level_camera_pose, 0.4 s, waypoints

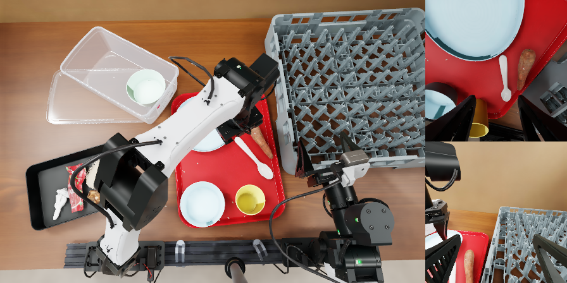R 243 567 180, -20 -1 98, 98 -2 20, 94. L 63 651 234, 8 100 -3, 85 -5 52, 55. Camera 789, 0 95 30, 100 0 0
R561642295480499598598498520094 L516663308508600497585495552055

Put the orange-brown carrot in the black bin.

L530665311508600500586493551056
